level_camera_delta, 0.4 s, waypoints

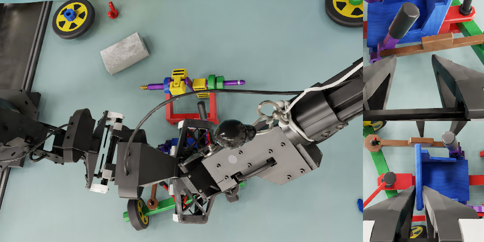R -167 586 148, -50 84 20, 10 -17 98, 6. L -254 644 192, 83 54 -12, -15 1 -99, 35. Camera 707, -25 89 37, 96 27 0

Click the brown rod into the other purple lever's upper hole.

R501504501500500500494 L502472503498499496499
